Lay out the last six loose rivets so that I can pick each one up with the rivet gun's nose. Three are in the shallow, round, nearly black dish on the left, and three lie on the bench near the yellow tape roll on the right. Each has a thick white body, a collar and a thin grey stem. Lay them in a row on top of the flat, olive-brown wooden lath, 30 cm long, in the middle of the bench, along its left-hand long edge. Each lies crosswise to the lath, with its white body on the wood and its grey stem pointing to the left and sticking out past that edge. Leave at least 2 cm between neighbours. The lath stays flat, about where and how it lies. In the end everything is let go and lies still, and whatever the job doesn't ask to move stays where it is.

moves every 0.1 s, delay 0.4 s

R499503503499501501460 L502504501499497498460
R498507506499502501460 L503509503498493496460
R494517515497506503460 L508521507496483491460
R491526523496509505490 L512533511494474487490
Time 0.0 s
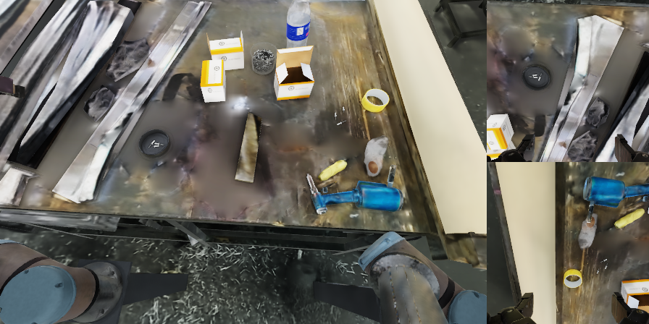C564 R627585325503588548400501504087 L378586338501588548400499504087

R486541535493514507460 L519551516490459481460
R482552544491518509460 L524566520488448477460
R478565553489522510463 L529581524485436474464
R475574560488524511463 L532592526484428472468
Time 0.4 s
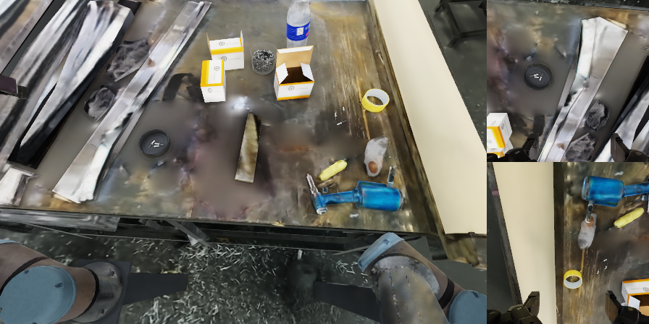C564 R627586326503588547400501506076 L378587338501588547400501501080

R473580563487526511470 L534600528483422474471
R472583565487527511484 L535604528482418475482
R471585566486528510500 L536607529482416478494
R471586566486529509500 L537609529482413480500
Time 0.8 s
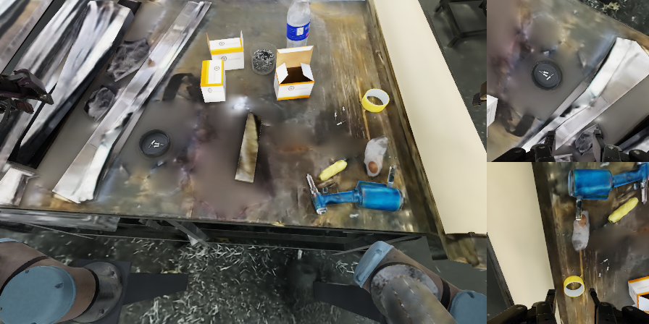C564 R623598336503591540402494520033 L384602343501592538411518459039

R471585567486529508500 L537611529482412484500
R471585567486529507500 L537613529482411487500
R471585567486529506500 L534610527483417490500
R471585567486530505500 L531608524484424493500
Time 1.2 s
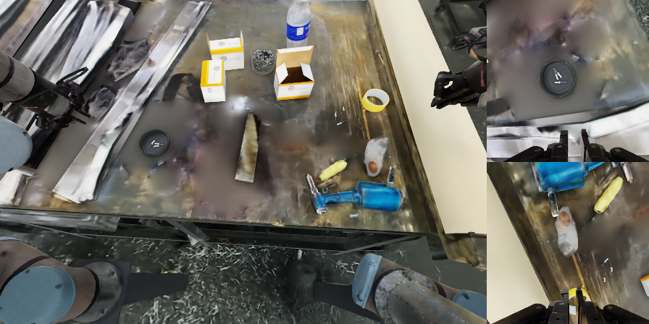C564 R618615350502595531409489540010 L391622349500596526451523416016

R472586566487529504500 L526596519487438496500
R473586564487529503500 L520582514490452498500
R476583557488526502500 L513561509493469499500
R479579551490523502500 L508545505496481500500
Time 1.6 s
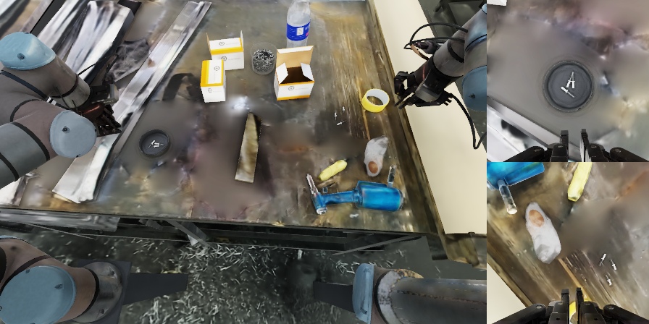C564 R610638368501598517424489564010 L400650357500599511525510404015

R483569539492517501500 L504528502498490500500
R487560530494513501500 L502517501499495500500
R492546519496508500500 L501509500
R495534512498505500500 L501505500
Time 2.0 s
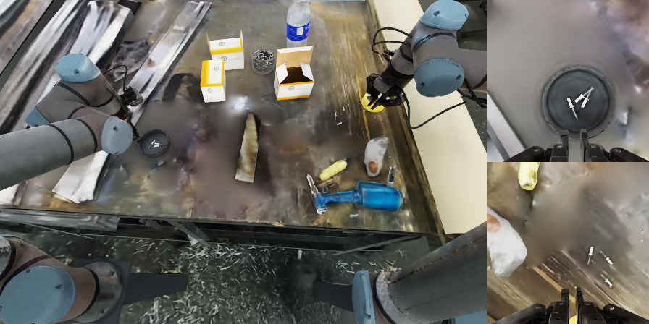C564 R605655382501600507440494580010 L405669360500600502563501422015

R497522507 L501503500
R499513504
R499507502
R500504501
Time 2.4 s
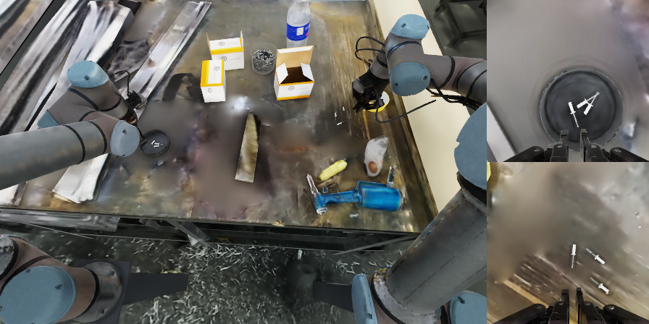C564 R601672391500600500452500588010 L406675361500600500569500428015

R500502501
hold
hold
hold
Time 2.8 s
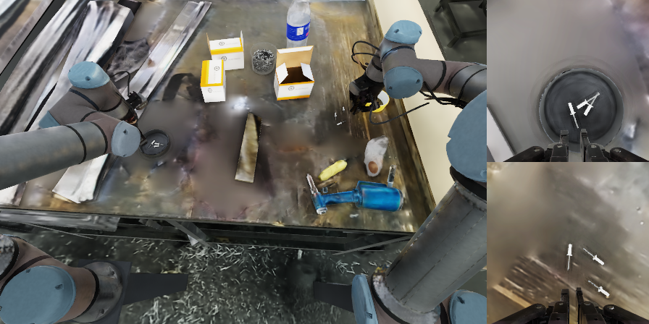C564 R600676392500600500454500589010 L406676361500600500569500428015

hold
hold
hold
hold
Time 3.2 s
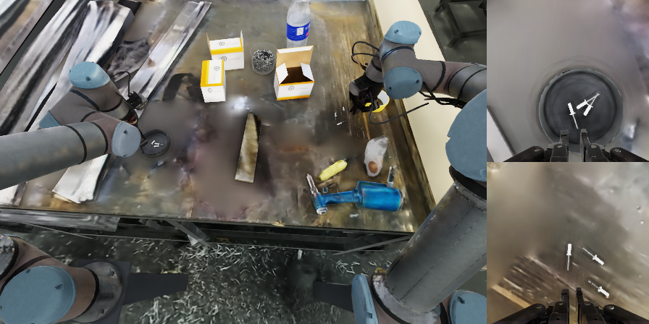C564 R600677392500600500454500589010 L406676361500600500569500428015

L501503499500494500500
L503506499500488500500
L504512498500485500500
L505517498500484500500
L504520499500488500500
L502521499500492500500
L501519500500495500500
L501517500
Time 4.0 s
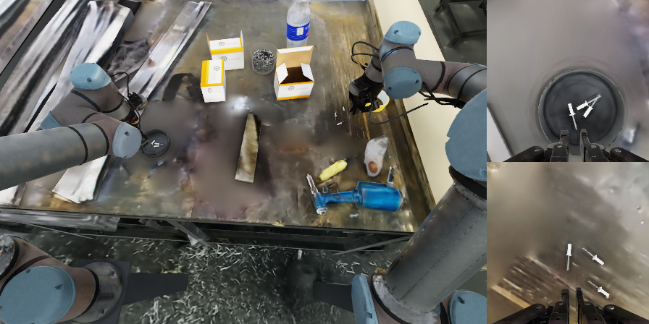C564 R600677392500600500454500589010 L406677361500600500574500433015

L500514500
L500511500
L500507500500500500494
L500505500500500500494
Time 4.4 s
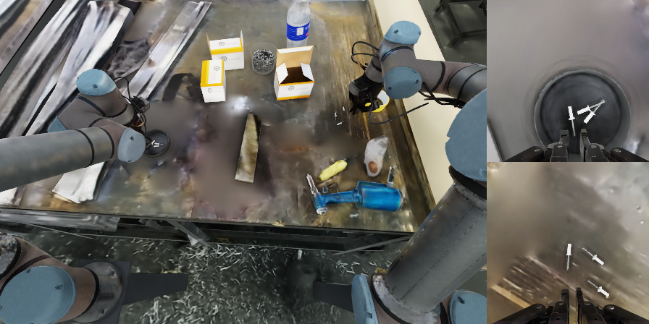C564 R600677392500600500454500589010 L407682361500600500580500439015

L500503500500500500485
L500501500500500500485
L500500500500500500488
L500500500500500500491
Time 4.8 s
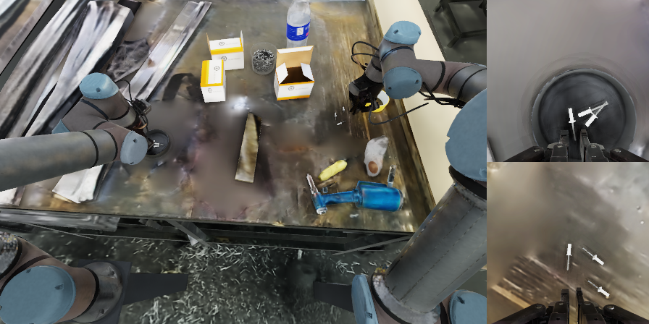C564 R600677392500600500454500589010 L407684361500600500580500440015

L500495500500500500495
L500491500
L502478499
L504465500500501500500
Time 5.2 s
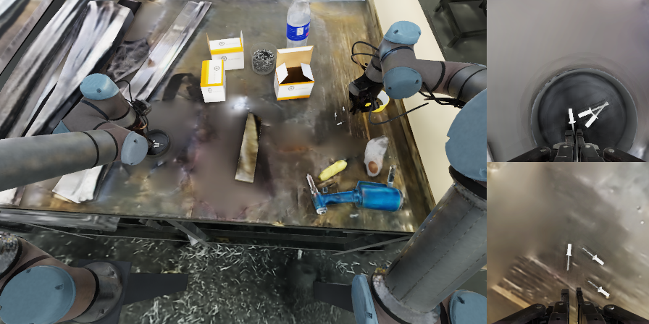C564 R600677392500600500454500589010 L407685361500600500580500440003

L516459497500506500499
L527456494500510500499
L548464488500519500499
L565473483500526500499
